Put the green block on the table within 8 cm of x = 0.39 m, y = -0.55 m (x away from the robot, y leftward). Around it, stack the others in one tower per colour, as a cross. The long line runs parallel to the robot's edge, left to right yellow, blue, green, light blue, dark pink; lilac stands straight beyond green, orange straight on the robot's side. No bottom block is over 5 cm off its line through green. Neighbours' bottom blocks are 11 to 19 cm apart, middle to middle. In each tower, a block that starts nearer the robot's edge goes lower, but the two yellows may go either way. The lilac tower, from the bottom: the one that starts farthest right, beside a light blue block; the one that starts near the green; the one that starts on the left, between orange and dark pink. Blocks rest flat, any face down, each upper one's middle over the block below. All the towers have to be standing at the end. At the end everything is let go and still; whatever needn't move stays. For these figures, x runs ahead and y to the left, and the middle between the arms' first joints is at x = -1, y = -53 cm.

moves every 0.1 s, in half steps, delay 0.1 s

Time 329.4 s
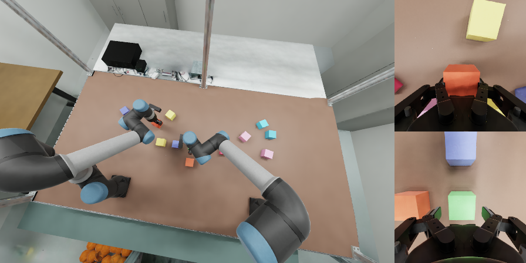C574 R490724282500600500513500599085 L417721329500600499590500457053

R498472502 L502464500
R498480502 L502476500
R500490500 L502488500
R498494502 L502496500
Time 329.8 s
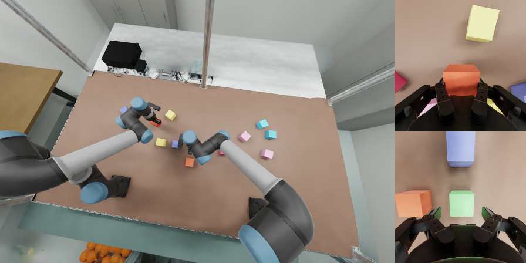C574 R489721282500600500513500599085 L417717329500600499590500457053

R498494502 L502496500
R498494502 L502496500
hold
hold
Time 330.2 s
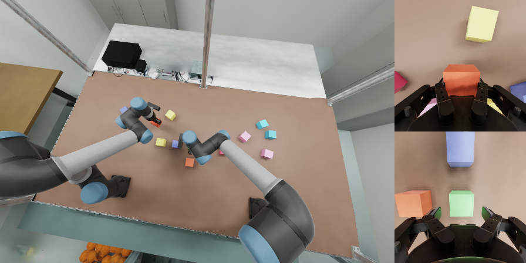C574 R489720282500600500513500599085 L417717329500600500590500456053

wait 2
R510500508
R541500533
R586500568
R636500599
R682500619500502500500
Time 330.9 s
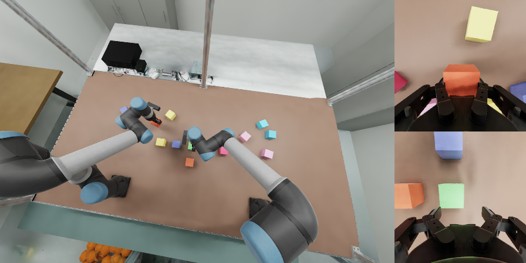C574 R502720292500600500513500599085 L417717329500600500590500456053

R724500626500504500500
R760502619
R787502604500504500500
R805502580
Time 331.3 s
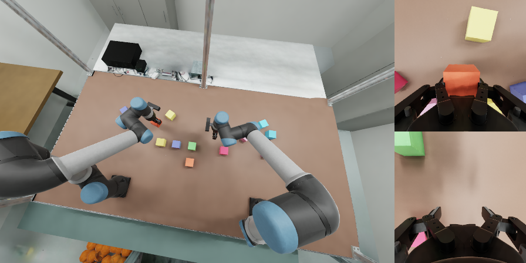C574 R547720314500600500515500599085 L417717329500600500590500456053

R697500543
R702502524500502502500
R729504509
R702502506
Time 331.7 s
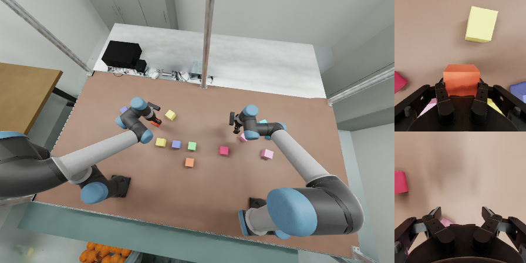C574 R591721321500600500516500599085 L417717329500600500590500456053

R687502488500502500500
R698502472
R753504452500504500500
R715502442
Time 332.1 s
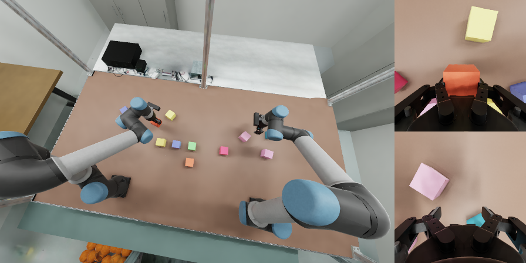C574 R628721317500600500517500599085 L417717329500600500590500456053

R674504442
R629502450
R577502466
R534500484
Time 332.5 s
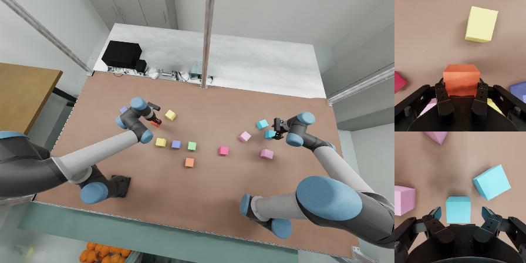C574 R654721307500600500518500598085 L417717329500600500590500456053

R507502495
hold
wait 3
L509500496
L534496484500496500490
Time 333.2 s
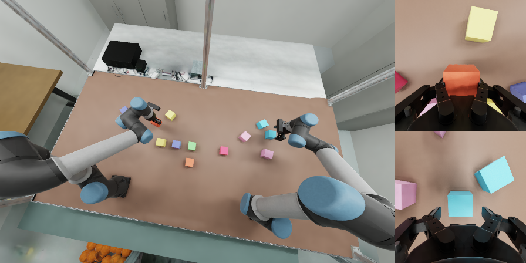C574 R655721307500600500518500598085 L417717329500600500590500456053

L567492463500494500490
L599488441500490500490
L623484418500488500490
L640480397500484500490
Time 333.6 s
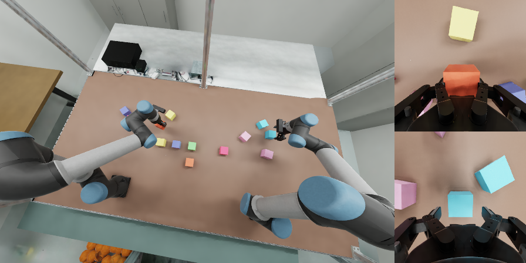C574 R655721307500600500518500598085 L433715319500600500592500461053

L648478377500482500490
L651478359500482500490
L644476344500482500490
L632476334500482500490
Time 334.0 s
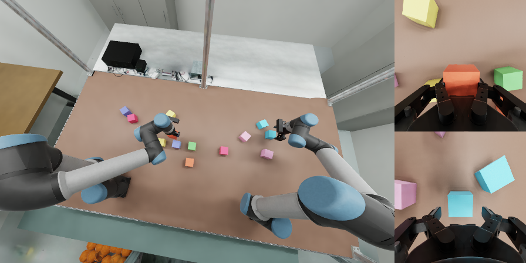C574 R655721307500600500518500598085 L461711294500600500596500472053

L616476332500482500490
L598478338500484500490
L578480349500486500490
L560484371500488500490
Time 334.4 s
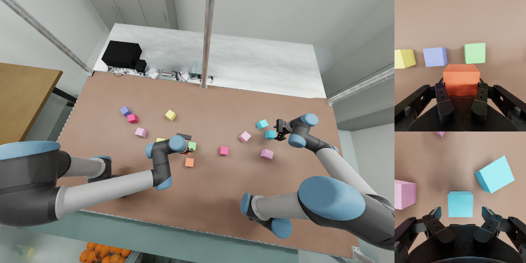C574 R655721307500600500518500598085 L480706264500600500598500482053

L541488401500490500490
L523492439500494500490
L509496474
L503500493
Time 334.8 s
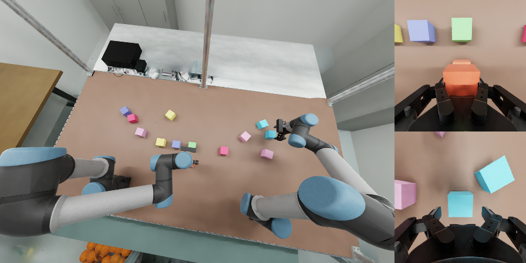C574 R655721307500600500518500598085 L485705251500600500599500486053

hold
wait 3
R500512498 L500512498
R499522496 L499522496
R500532498 L499532496
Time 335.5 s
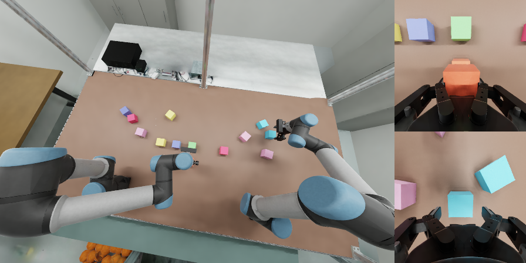C574 R655723307500600500518500598085 L485706250500600500599500486053

R500534500 L498536498
R500536500 L498538498
R498536498 L498538498
R498536498 L498538498
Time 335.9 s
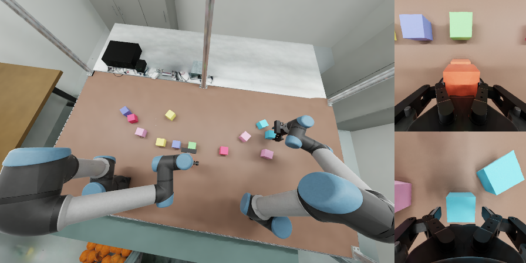C574 R655728307500600500518500598085 L485712250500600500599500486053

R500536500 L496538499
R500528500 L496530499
R498520500 L498522498
R498510498498502500460 L498514500500500500532
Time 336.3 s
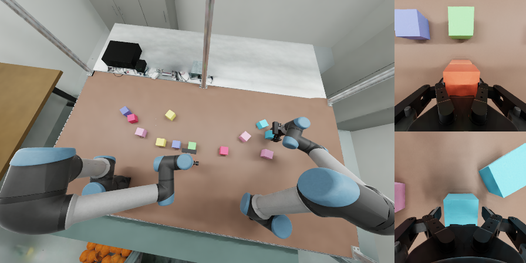C574 R655733307500600500518500598085 L485716250500600500599500486053

R498506498498502500460 L498510500500500500532
R498504498498500500460 L496506499500500500532
R498504500500498500460 L496506499500500502524
R498504500500500500460 L496506501500500502513
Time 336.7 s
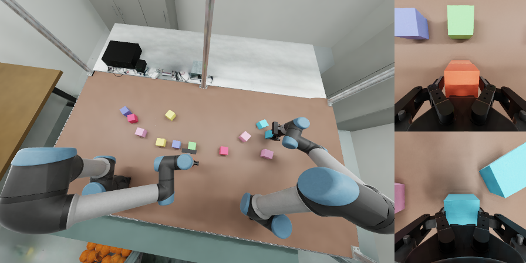C574 R655734306500600500518500598052 L485717250501600500599499487084

R500502500500500500460
R500500500500500500460
R500500500
hold
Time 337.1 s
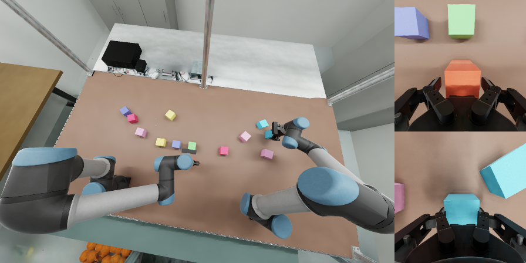C574 R655734307500600500518500598052 L485717250500600500599500486085

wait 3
R500488500 L500492500
R500476500 L500484500
R500466500 L500476500
R500464502 L502474500
R500462502 L502474500
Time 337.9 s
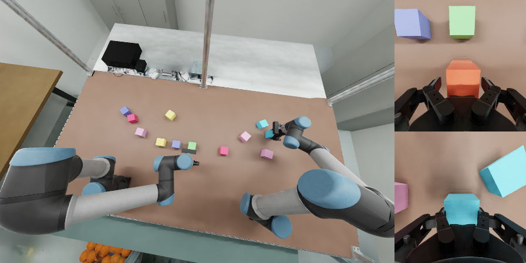C574 R655730306499600500518501598052 L485715250499600500599501486085

R500460502 L502474500
R500458502 L502472500
R503462504 L502474502
R503462504 L504474501
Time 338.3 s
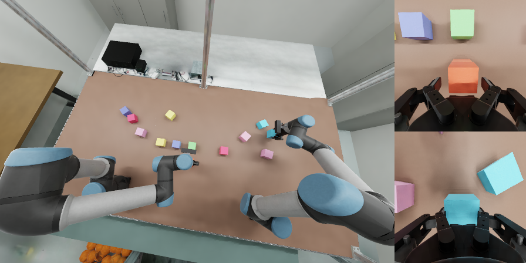C574 R655724306499600499518501598052 L485711250499600500599501486085

R503462504 L502474500
R500458502 L502470500
R500458502 L502470500
R502458502 L504470501
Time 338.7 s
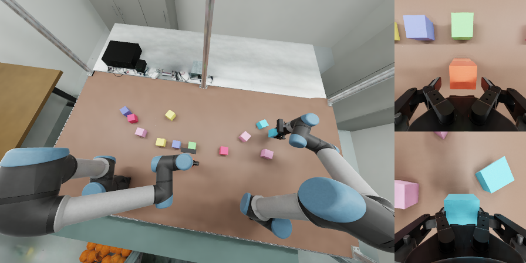C574 R655718306499600499518501598052 L485708250499600500599501486085

R503458504 L504472501
R503462504 L502474500
R502474502 L502482500
R502486502 L502488500
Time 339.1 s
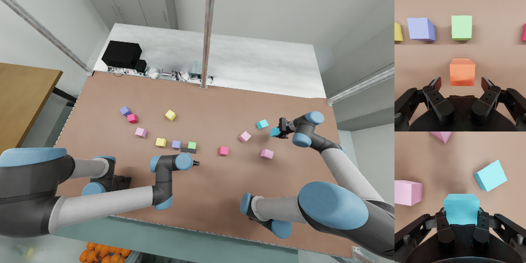C574 R655713306499600499518501598052 L485704250499600500599501486085

R500492502 L502492500
R502492502 L502494500
R502492502 L502494500
R502492502 L502496500
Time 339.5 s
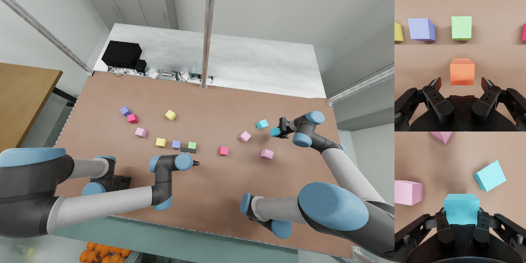C574 R655713306500600500518500598052 L485704250500600500599500486085

R500494502
hold
hold
hold
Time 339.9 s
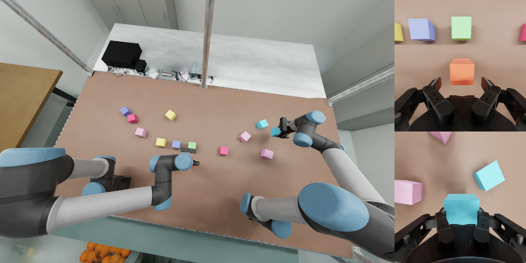C574 R655712307500600500518500598052 L485703250500600500599500486085

hold
L496500511
L485504539500496500500
L468510583500494500500
L444516630500488500500
L419524667500486500500
L389530691500484500500
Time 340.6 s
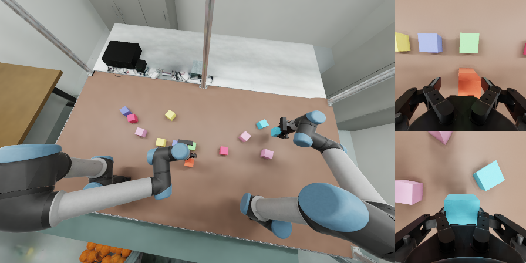C574 R655712307500600500518500598052 L477705269501600500600499492085

L361534706500482500500
L329536710498480502500
L302538705498478502500
L277538691498478502500
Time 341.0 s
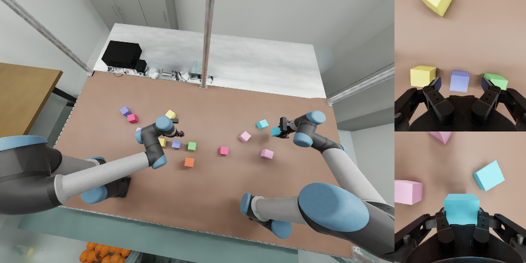C574 R655712307500600500518500598052 L449710306500600500600500503085

L259538670500478500500
L246538644500478500500
L244538614498478500500
L251534586498480500500
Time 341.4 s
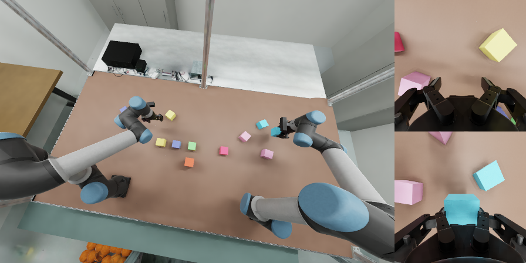C574 R655712307500600500518500598052 L406715334501600501599499516085

L267532561498482500500
L291528538500484500500
L327526519498486500500
L367520508498490500500
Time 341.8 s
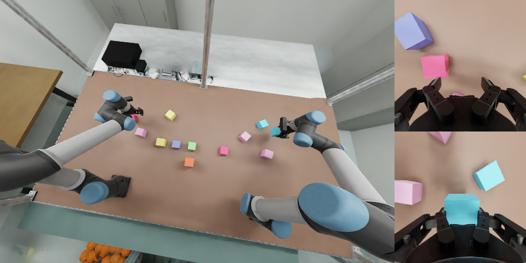C574 R655712307500600500518500598052 L369719343501600501597499526085

L415516501498494500500
L459512497
L483510497
L489508498
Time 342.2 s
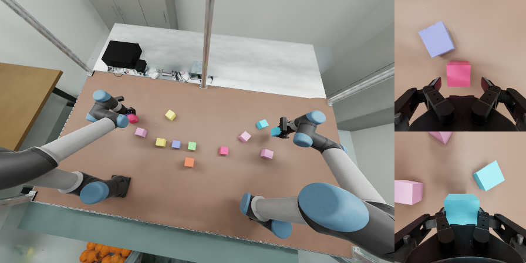C574 R655712307500600500518500598052 L359720344501600501596499528085

L489508498
L491506498
L491506498
L493504497
L496504499
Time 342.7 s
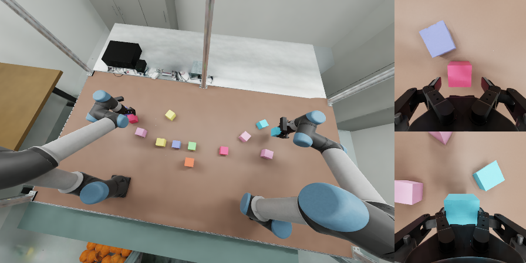C574 R655712307500600500518500598052 L358721343500600500596500528085

hold
hold
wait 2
R486500503
R448502514
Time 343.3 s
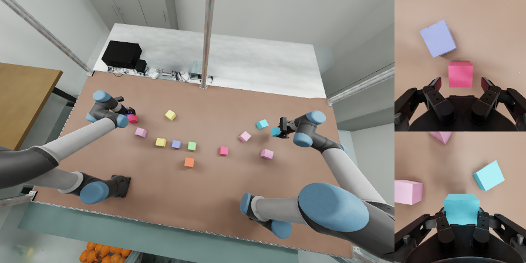C574 R655712307500600500518500598052 L358721343500600500596500528085

R389502526
R327504532500498500490
R277506526
R240508511498496500490
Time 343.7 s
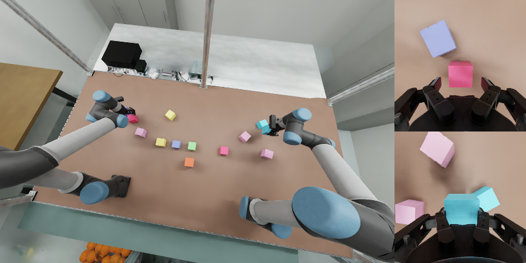C574 R627712312500600500517500598052 L358721343500600500596500528085

R215508487
R204508459500496500490
R205510430
R220508405500496500490
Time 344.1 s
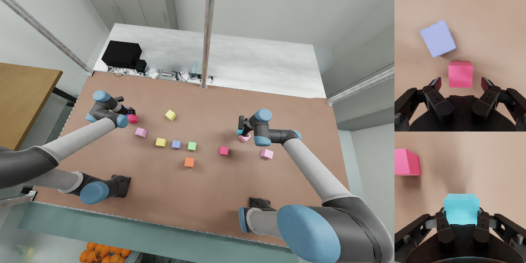C574 R573713306500600500515500599052 L358721343500600500596500528085

R246508388
R283508381500496500490
R325508386
R373506403
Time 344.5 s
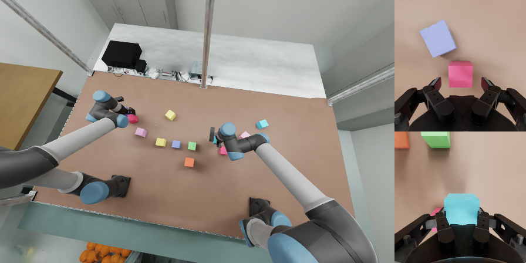C574 R531714286499600500513500599052 L358721343500600500596500528085

R423504437
R469504473
R495504493
hold
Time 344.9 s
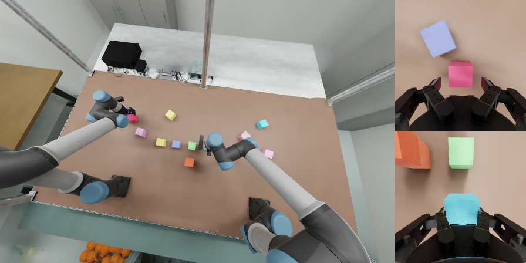C574 R521714278499600500513500599052 L358721343500600500596500528085

R502504500
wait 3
R502514500 L498504500
R502526500 L498508500
R500536500 L498510498
R500536500 L500512498
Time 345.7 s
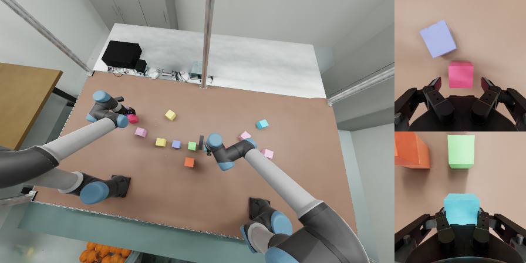C574 R521718278499600501513500599052 L358722343501600500596499528085

R500536500 L500512498
R502532500 L500512500
R502534500 L500520500
R502534498 L500530500
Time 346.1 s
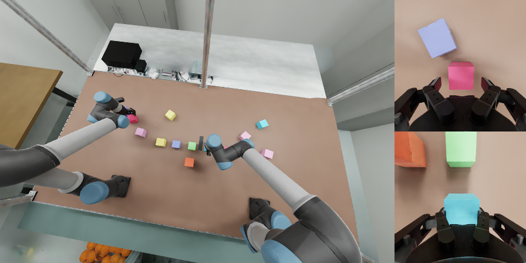C574 R521723278499600501513500599052 L358724343501600500596499528085

R502538498 L500536498
R500536498 L500534498
R500536500 L500534498
R500534500 L500534500
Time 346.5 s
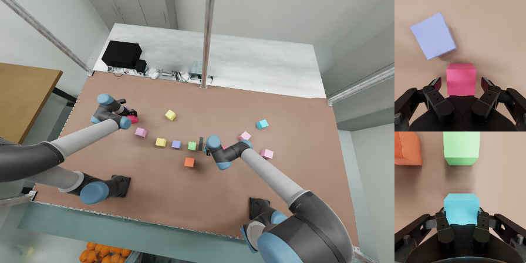C574 R521729278499600501513500599052 L358730343501600500596499528085

R502528498 L500526500
R502520498 L500518498
R502510498498498498533 L500508498500500500460
R500506500498498498533 L500506498500500500460
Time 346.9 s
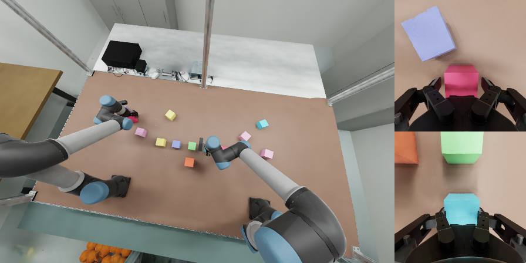C574 R521733278500600500513500599052 L358734343501600500596499528083

R500504500498500498533 L500502500500500500460
R500504500500500500525 L500502498498500500460
R500502498500500500512 L500502500498500500460
R500502498 L500502500500500500460
